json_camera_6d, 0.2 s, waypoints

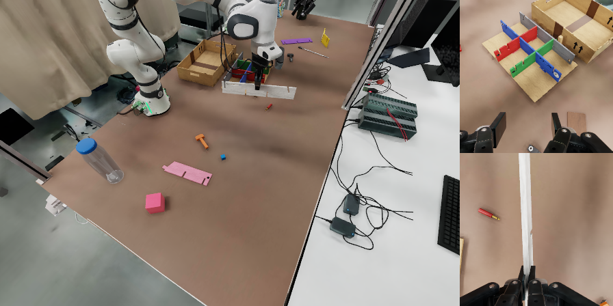R 131 -314 983, 2 58 81, -16 80 -57, 7. L 409 -846 1280, -53 66 53, -43 -75 50, 60. Camera 858, -2 -59 -81
{"right": {"position": [0.131, -0.314, 0.983], "rotation": [0.986, 0.121, -0.113, -0.164, 0.803, -0.574], "gripper": 0.007}, "left": {"position": [0.409, -0.846, 1.280], "rotation": [-0.730, -0.036, -0.683, -0.433, -0.749, 0.502], "gripper": 0.060}}

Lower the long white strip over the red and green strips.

{"right": {"position": [0.132, -0.313, 0.983], "rotation": [0.986, 0.121, -0.115, -0.166, 0.803, -0.572], "gripper": 0.000}, "left": {"position": [0.434, -0.821, 1.264], "rotation": [-0.656, -0.174, -0.735, -0.415, -0.730, 0.543], "gripper": 0.060}}
